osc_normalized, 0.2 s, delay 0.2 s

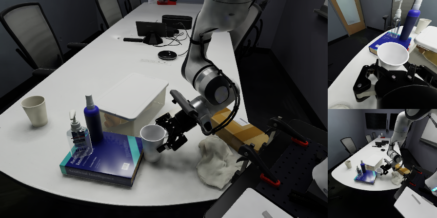R 496 157 69, 33 80 -51, 93 -38 0, 87. Camera 79 543 610, 57 -59 -57, -70 -72 5

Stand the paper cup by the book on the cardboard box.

[-0.001, -0.005, 0.000, -0.004, -0.001, -0.004, -1.00]
